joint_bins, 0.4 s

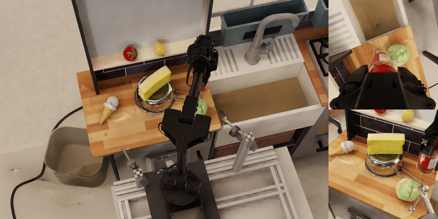R joints -26 4 11 -1 76 85, 279 -128 163, -2 -3 -100, -94 34 1, 46. Camera -360 126 1360, 42 -9 -90, -22 -98 0

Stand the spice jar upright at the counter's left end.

150 103 156 128 127 157 154
